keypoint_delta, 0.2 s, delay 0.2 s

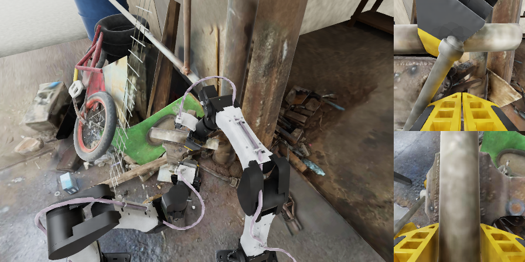R -20 595 442, -52 85 11, 22 1 98, 39. L -8 642 367, 27 6 96, 96 0 -27, 0. Camera 1204, 1 77 63, 100 -1 0

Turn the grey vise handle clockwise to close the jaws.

R500500500509500538491500462 L458471506468484510467483505
